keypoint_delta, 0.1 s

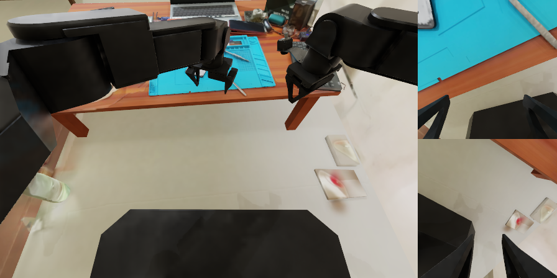R 226 355 331, -1 100 -1, 84 1 55, 35. L 9 427 437, 0 100 0, 94 0 -34, 92. Base. Camera 484, 0 87 50, 100 0 0

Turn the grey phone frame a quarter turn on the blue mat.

R500500500496500497503500502 L500500500496500501504500498 B510502500
